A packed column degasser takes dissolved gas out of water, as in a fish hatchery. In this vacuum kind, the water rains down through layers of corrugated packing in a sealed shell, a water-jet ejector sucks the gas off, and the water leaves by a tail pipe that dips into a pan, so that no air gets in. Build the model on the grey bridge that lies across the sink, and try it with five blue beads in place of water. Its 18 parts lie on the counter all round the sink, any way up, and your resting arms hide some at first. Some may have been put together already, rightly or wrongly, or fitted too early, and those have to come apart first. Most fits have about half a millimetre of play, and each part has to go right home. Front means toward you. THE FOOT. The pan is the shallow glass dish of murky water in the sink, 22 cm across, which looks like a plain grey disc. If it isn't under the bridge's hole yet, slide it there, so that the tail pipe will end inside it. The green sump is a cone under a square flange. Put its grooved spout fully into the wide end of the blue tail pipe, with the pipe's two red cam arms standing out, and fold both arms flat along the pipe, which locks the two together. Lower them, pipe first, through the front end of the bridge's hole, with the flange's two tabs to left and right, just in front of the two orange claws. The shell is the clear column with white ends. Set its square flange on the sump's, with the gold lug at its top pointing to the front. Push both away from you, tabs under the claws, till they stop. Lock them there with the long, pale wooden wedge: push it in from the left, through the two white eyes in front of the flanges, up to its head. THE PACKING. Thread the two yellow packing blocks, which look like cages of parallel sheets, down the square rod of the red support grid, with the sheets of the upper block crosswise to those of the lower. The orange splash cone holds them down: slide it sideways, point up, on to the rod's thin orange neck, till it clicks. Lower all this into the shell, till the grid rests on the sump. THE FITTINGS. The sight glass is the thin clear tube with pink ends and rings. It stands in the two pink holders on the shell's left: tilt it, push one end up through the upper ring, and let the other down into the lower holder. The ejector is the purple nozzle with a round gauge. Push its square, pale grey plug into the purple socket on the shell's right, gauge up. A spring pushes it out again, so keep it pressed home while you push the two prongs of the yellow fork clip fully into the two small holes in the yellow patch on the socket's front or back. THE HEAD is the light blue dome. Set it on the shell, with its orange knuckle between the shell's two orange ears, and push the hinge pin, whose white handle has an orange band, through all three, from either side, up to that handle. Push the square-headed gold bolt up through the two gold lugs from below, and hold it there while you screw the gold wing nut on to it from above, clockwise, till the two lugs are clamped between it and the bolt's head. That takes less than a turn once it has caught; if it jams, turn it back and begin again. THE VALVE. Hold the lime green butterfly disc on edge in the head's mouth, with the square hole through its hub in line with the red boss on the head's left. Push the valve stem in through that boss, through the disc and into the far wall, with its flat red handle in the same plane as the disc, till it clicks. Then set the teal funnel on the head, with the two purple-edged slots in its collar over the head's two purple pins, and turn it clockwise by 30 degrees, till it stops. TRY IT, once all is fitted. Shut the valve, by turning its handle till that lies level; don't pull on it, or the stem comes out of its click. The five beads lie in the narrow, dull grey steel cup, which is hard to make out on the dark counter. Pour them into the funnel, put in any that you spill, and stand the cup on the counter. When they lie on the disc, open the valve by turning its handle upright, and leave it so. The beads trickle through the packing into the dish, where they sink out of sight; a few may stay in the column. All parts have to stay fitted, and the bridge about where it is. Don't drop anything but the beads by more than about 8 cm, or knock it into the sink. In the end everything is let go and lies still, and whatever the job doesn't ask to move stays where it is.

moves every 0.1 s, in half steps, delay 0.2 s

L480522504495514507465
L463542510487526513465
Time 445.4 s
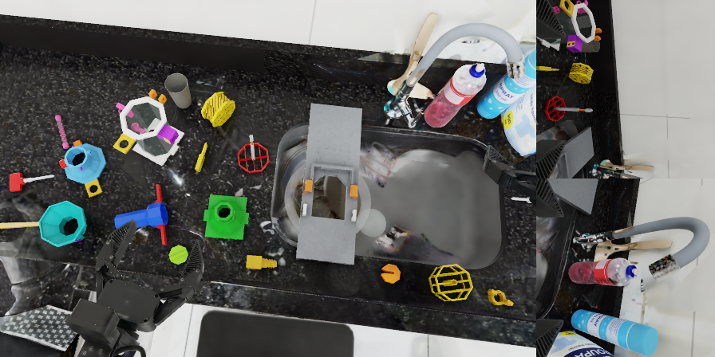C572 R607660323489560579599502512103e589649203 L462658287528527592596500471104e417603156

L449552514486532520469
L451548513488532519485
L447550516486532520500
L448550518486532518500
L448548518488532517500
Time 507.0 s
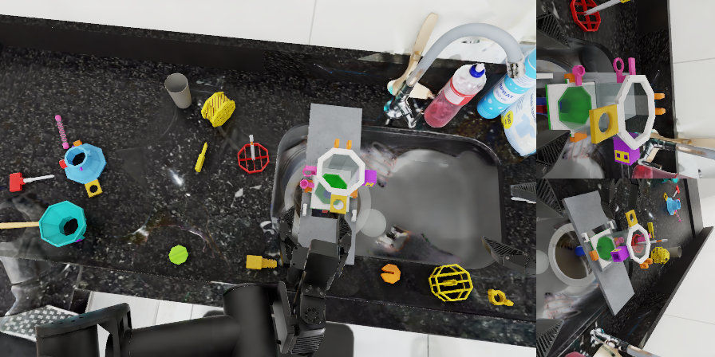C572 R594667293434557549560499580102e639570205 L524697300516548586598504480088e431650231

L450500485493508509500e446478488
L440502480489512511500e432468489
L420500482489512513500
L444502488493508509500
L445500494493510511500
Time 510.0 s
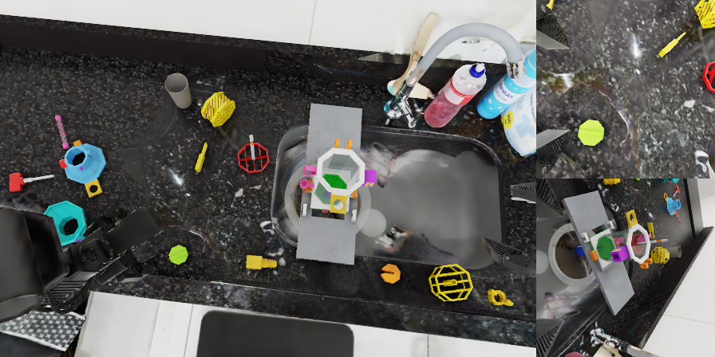C572 R594667293434557549560499580102e639570205 L437698287511593535554524419088e378581233

L416498501490514517500
L442500500491508511500
L445500498491508511500
L433500495489514513500
L417500497488514517500e505462508
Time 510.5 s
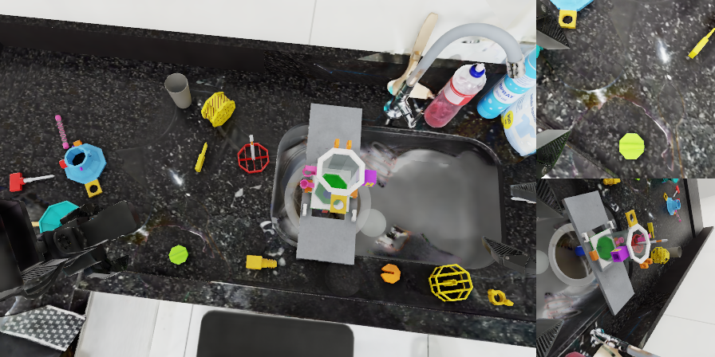C572 R594667293434557549560499580102e639570205 L425698287505596527544522413088e377576233

L443500498493508511500e505474510
L445504492491510511500
L432504487487514513500
L417502495488514517500
L445500496491508511500
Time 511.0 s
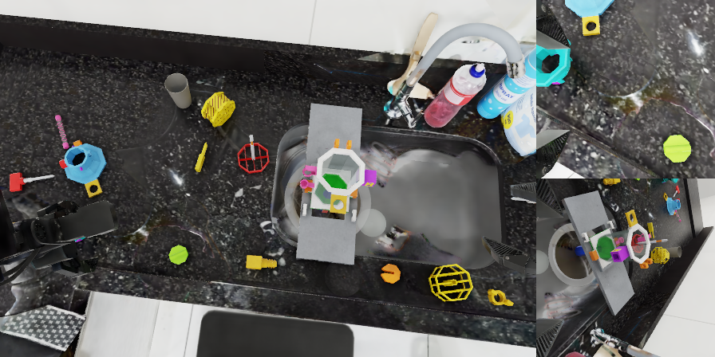C572 R594667293434557549560499580102e639570205 L409698286498598518531518406088e378569233

L447502498491508509500
L436502501489512511500
L418504501490512515500
L447504498493508509500
L447504498493506509500
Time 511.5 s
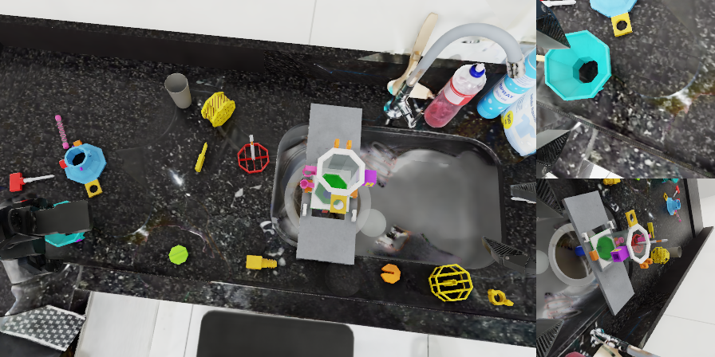C572 R594667293434557549560499580102e639570205 L393698286489599509519512403088e379567234

L434504503493510509500
L418504507491510511500e504496516
L444504500493506509500
L446506504495506509500
L438510507493506507500
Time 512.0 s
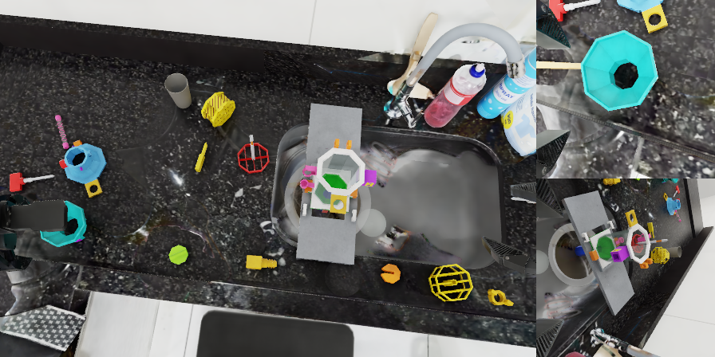C572 R594667293434557549560499580102e639570205 L378699287482598505511507401088e379566236

L423510512493506509500
L450510507496504504500
L453512509498502502500
L443514516496502502500
L432514519
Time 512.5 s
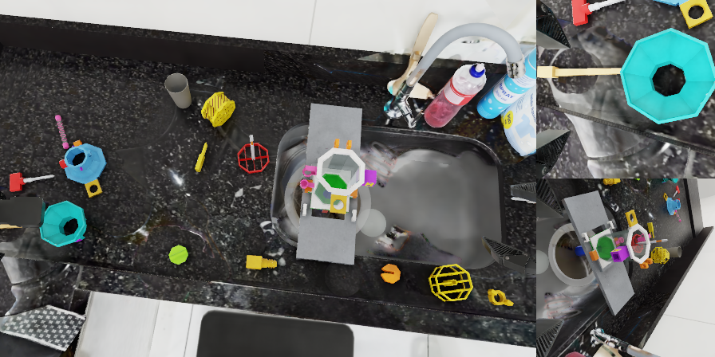C572 R594667293434557549560499580102e639570205 L365701290477597501506503400088e379569237

L455512513498500502500
L461512510
L467512512
L465510510500500502500
L475508507
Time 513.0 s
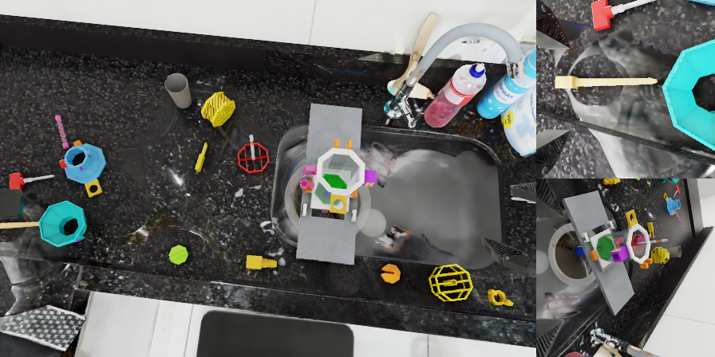C572 R594667293434557549560499580102e639570205 L352703294475597500505501400088e378577236

L480508504498502500500
L482506504
L485504506
L487502507
L487504505
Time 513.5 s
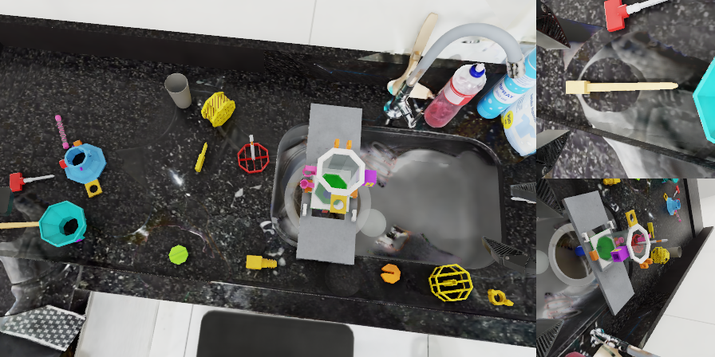C572 R594667293434557549560499580102e639570205 L347705295475597499504500400088e378582235

L487504505
L490502503
L496500502
hold
hold
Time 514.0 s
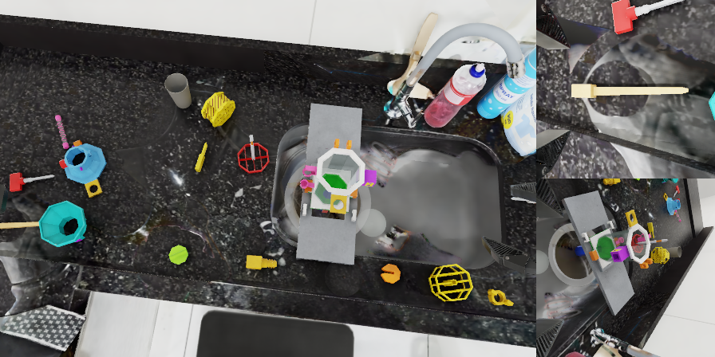C572 R594667293434557549560499580102e639570205 L344705296475597500504501400088e378586235

hold
L500500500500500500460
L500502500500500500460
L500502500500500500460
L500500500500500500469
L500498502500500500482
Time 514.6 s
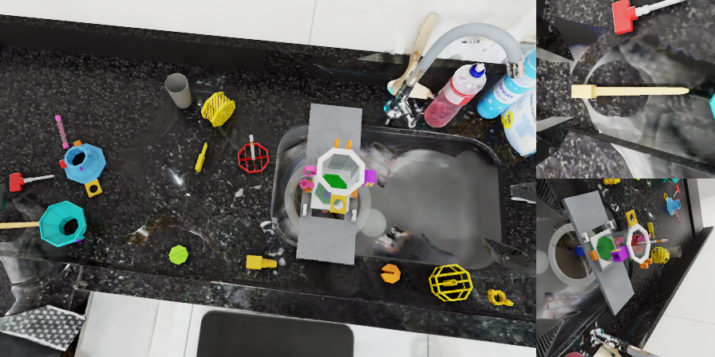C572 R594667293434557549560499580102e639570205 L344706296475597500504501400057e378586235

L500500502500500500490
hold
hold
hold
hold
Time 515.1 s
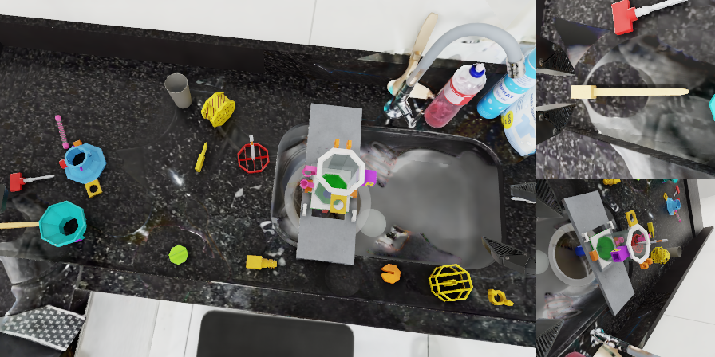C572 R594667293434557549560499580102e639570205 L344706297475597500504501400033e378586235

L500516496498500502500
L500530496
L506528495
L502522500
L494518503
L498522500
L500512502
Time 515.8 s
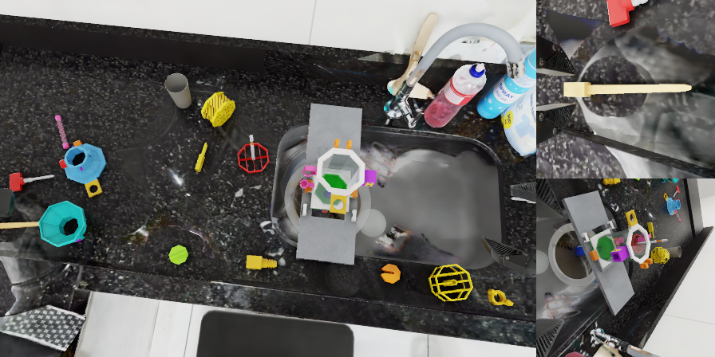C572 R594667293434557549560499580102e639570205 L343710296473596499503500400033e379592234

L500510502
L496512502
L498516500
L498516500
L498512498
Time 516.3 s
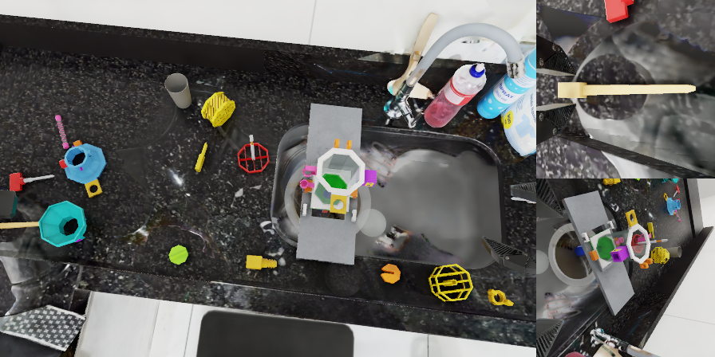C572 R594667293434557549560499580102e639570205 L342714296473596499503500400033e380597233

L500508498
hold
hold
hold
hold
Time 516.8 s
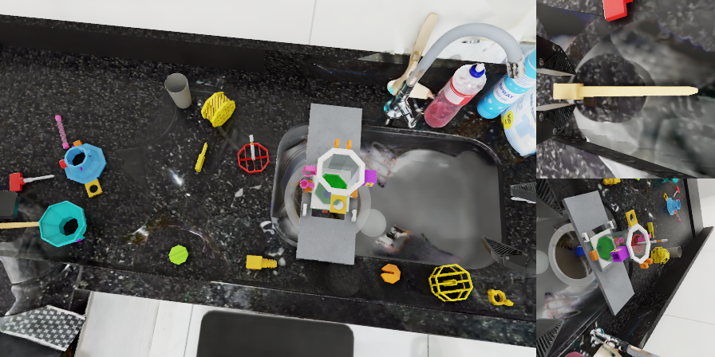C572 R594667293434557549560499580102e639570205 L342716296474596499504500400033e381600233

hold
L500500498498500500474
L500500500498500500474
L500500502500500500480
L500500500500500500489
L500500500500500500489
L500500498500500500489
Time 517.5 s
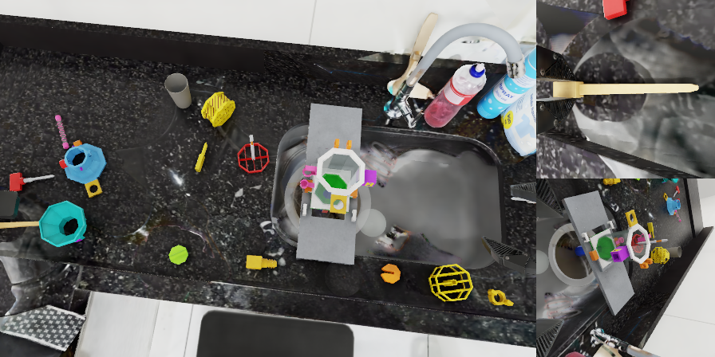C572 R594667293434557549560499580102e639570205 L342716296474596498504499400018e381600234

hold
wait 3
L502472502
L503442506500500498490
L506438534503496492490
L512452557506492485490
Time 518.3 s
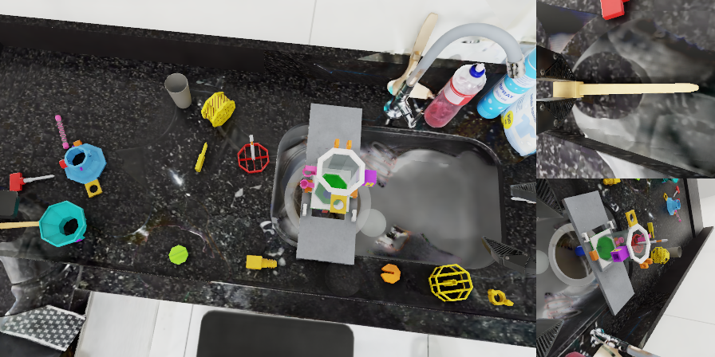C572 R594667293434557549560499580102e639570205 L343714296475597498504499400019e380598234

L528464571510488479490
L522476554509492487490
L526478556510490485490
L534478557508488479490
L542472572510488477490
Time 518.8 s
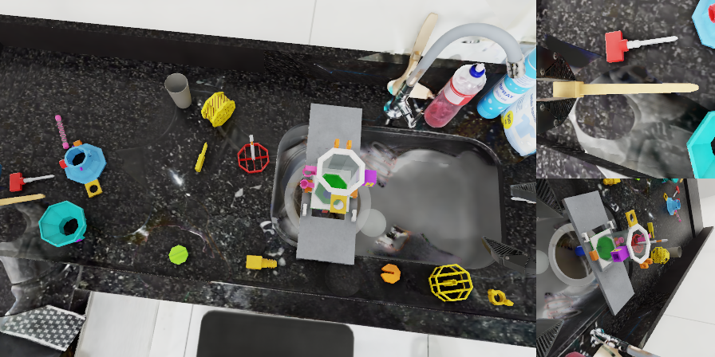C572 R594667293434557549560499580102e639570205 L347704306487599500511501401019e381597236

L553474567510488477490
L564478557509490475490
L565482545505490475490
L570488533503492475490
L575492526504494477490
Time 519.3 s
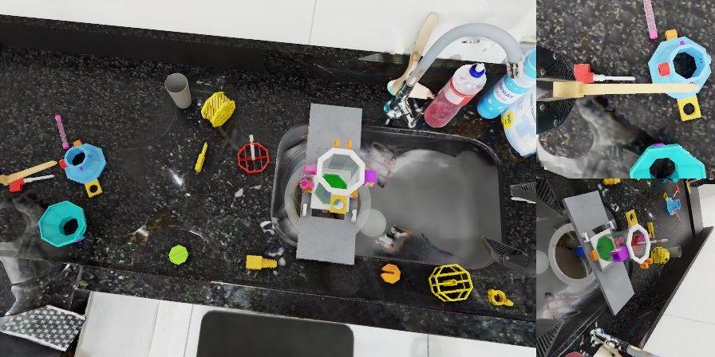C572 R594667293434557549560499580102e639570205 L360699317507600503521502402019e384604241

L576496518502496478490
L549500509500498486490
L549500507501498490490
L563498509499500488490
L573498508499502486490e510522497
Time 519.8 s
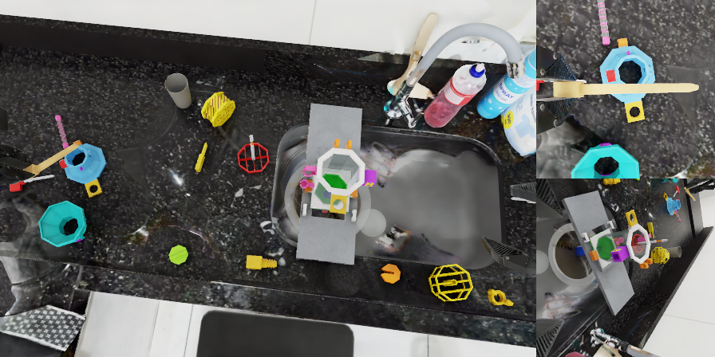C572 R594667293434557549560499580102e639570205 L376698322523597505525499403019e386607242

L551498509499500490490e508520499
L553500506499502492490
L563500507497504492490
L579500510497508490490
L553500508497506494490
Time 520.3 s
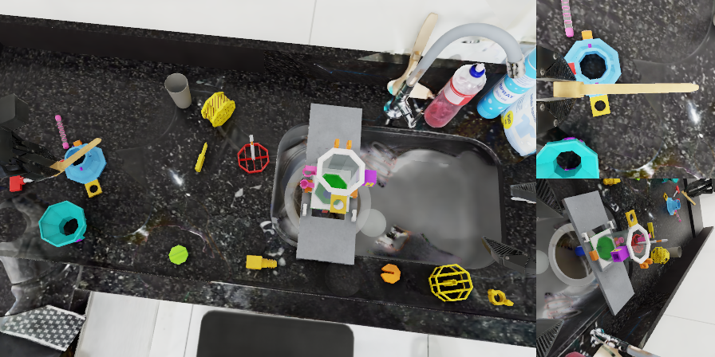C572 R594667293434557549560499580102e639570205 L390698323532595503524495403019e387610241

L551498511498506498490
L564498511498508500490
L582496513498512498490
L553496510500508498490
L554496512500508502490
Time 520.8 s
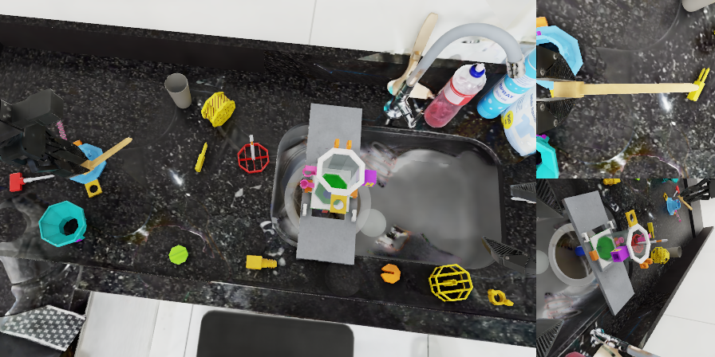C572 R594667293434557549560499580102e639570205 L405698324534594497518490402019e389613243

L562498511499510508490
L584498513499514506490
L556496512500510504490
L556496512503510508490
L561496510502512516490
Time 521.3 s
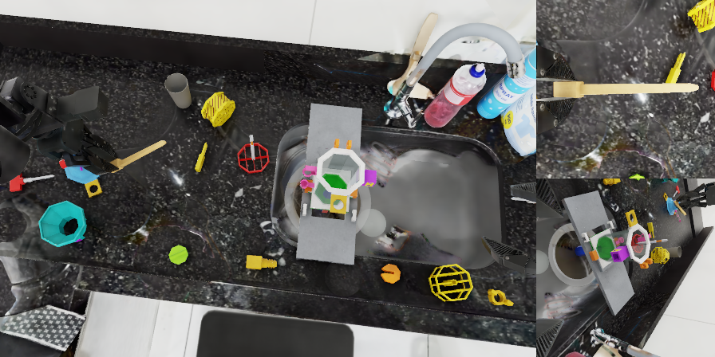C572 R594667293434557549560499580102e639570205 L420699325530595492510489401019e393616247

L585496509502516516490
L560496512503510508490
L559498506503510510490
L560502500504510518490
L586504495504516518490
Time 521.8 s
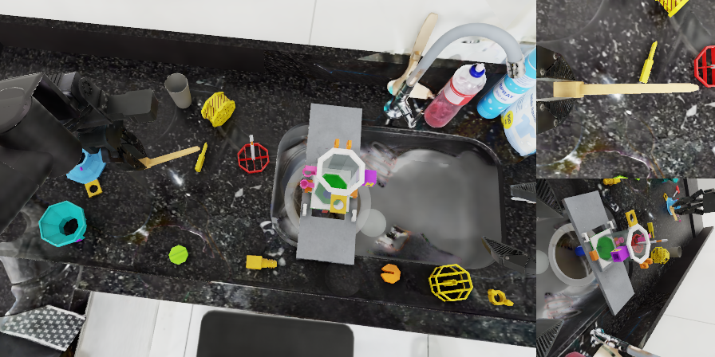C572 R594667293434557549560499580102e639570205 L433699326520597490503490401019e397620251

L558500498503510512490
L555502492505508512490
L557508484506508517490
L579512471504512520490
L557506484503508512490e525502525
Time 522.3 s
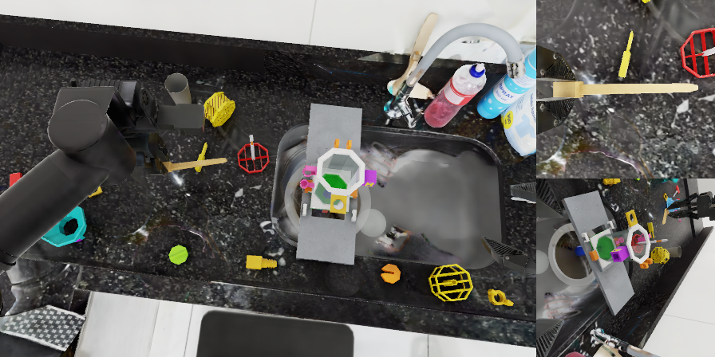C572 R594667293434557549560499580102e639570205 L446701324502600492497493400019e404624256

L554508482505508510490e523498526
L548508479510506517490
L567514465508508519490
L552510474503506512490
L546512479503506510490e535498530
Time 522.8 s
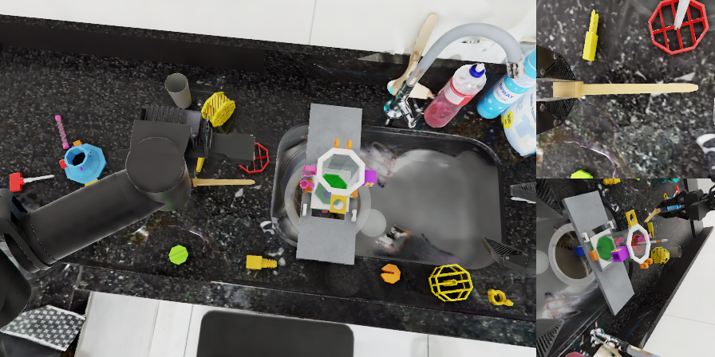C572 R594667293434557549560499580102e639570205 L458704318488599496493496400019e411627260

L538514484507504513490e540494534
L544514483505508513490
L537512488505506510490
L525508493505502506490
L514512497e518494514
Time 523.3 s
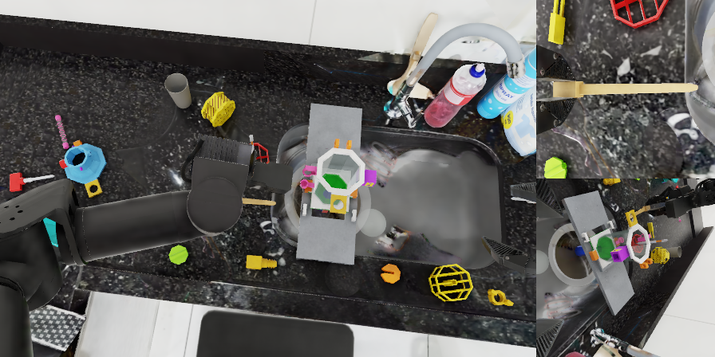C572 R594667293434557549560499580102e639570205 L469708310477597500489497401019e422628267

L507514505e511492513
L501512510
L503512506
L504514502
L504514502
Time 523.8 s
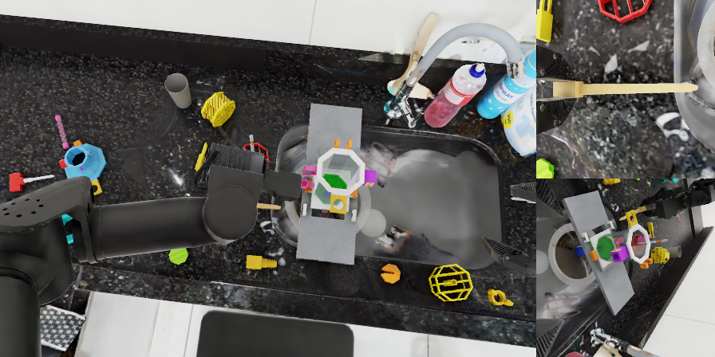C572 R594667293434557549560499580102e639570205 L472712309474597502488499401019e426629269

L504514502
L504508502e507496507
L504502502e505492510
L503496508
L503496508
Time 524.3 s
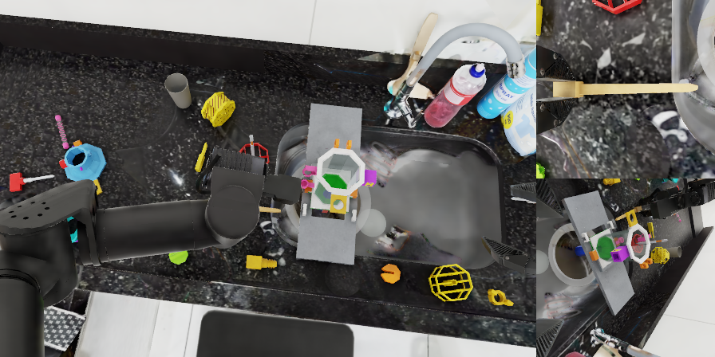C572 R594667293434557549560499580102e639570205 L472715308474597501488498401019e427630268

L503498506
L503498506
L502498504
hold
hold
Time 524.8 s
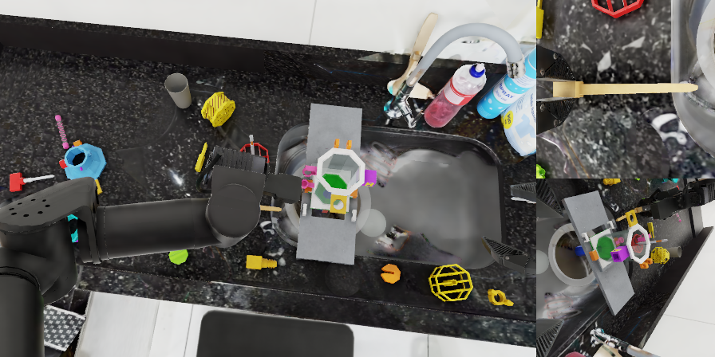C572 R594667293434557549560499580102e639570205 L473715309474597502488499401019e427629269

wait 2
L500502500
hold
L500504498
L500506498
L500508498
L500508498
L500506498
L500500500
hold
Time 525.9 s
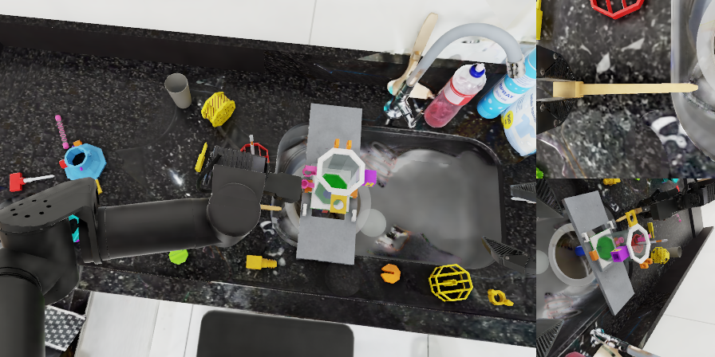C572 R594667293434557549560499580102e639570205 L473716309475597502488499401019e427629269

L500498500
hold
L500500500500500500515
L500500498500500500515
L500500498500500500512
L500500498500500500505
hold
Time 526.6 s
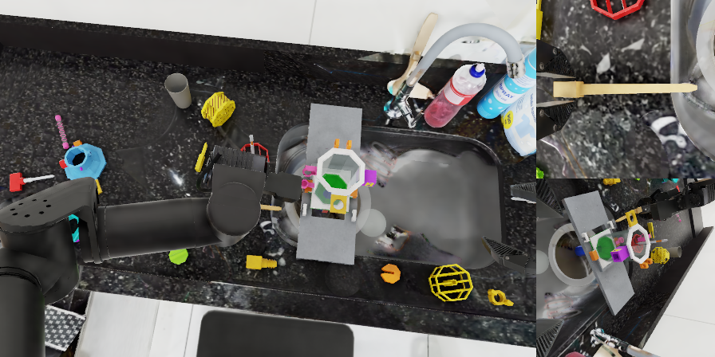C572 R594667293434557549560499580102e639570205 L473716309475597502488499401029e427629268

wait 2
L500500500499500486500
L500502500497500470500
L492502499496496464500
L489502495494496464500
L491504495494498464500
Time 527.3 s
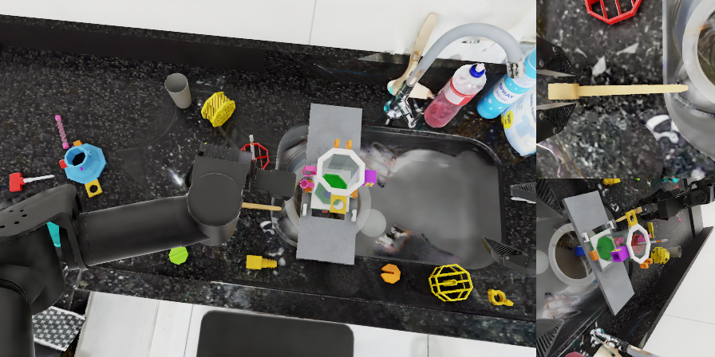C572 R594667293434557549560499580102e639570205 L474715310488599501487500401031e421630264

L490504499496496466500
L490506497494496466500
L492506497494498464500
L486506500498496480500
L484506500
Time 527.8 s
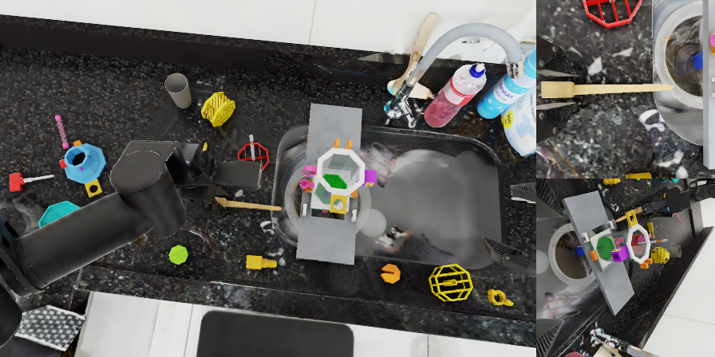C572 R594667293434557549560499580102e639570205 L475716309521598497487500401031e408629253

hold
hold
hold
L500498502500500500475
L500498500500500500475
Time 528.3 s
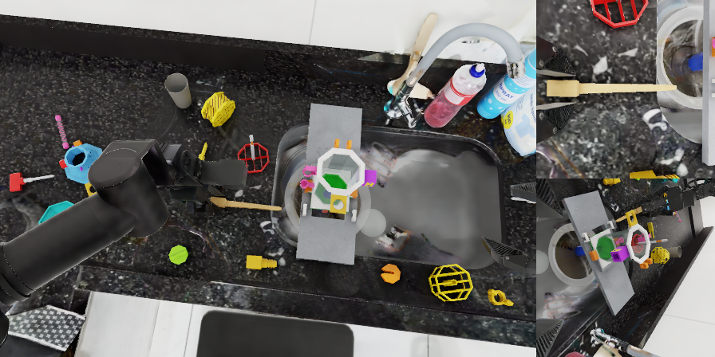C572 R594667293434557549560499580102e639570205 L473717309526597497488500401031e405629250

L500498500500500500481
L500500500500500500489
L498500500500500500489
L498500500500500500489
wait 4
L506478499
L512458499
L526466503
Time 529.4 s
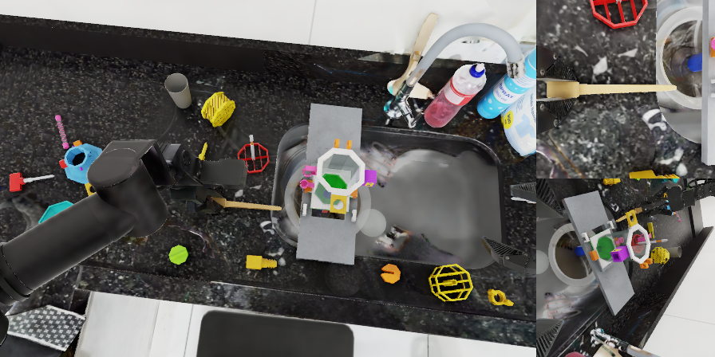C572 R594667293434557549560499580102e639570205 L473716309526597496489499401019e405629250

L531486505
L534498496
L524498495
L520500498
L518502500
